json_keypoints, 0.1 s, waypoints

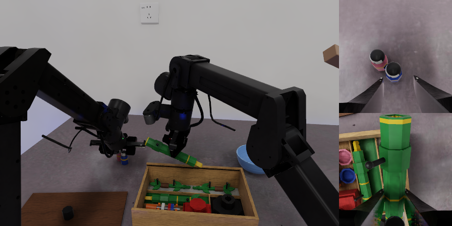R 359 51 135, 9 13 -99, 99 -8 8, 24. L 448 238 61, 63 4 -78, 6 -100 0, 35. Camera -195 -17 478, 92 14 -38, 15 -99 0
{"right": {"points": [348.1, 35.4, 253.3, 337.2, 53.1, 133.1, 380.9, 49.8, 136.7]}, "left": {"points": [372.7, 233.8, 154.8, 449.6, 210.5, 61.5, 446.4, 265.7, 61.4]}}

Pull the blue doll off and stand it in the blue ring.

{"right": {"points": [324.8, 44.8, 201.1, 312.8, 37.5, 80.8, 345.7, 39.9, 81.9]}, "left": {"points": [373.6, 237.1, 149.8, 450.9, 216.0, 56.5, 446.5, 270.1, 56.4]}}
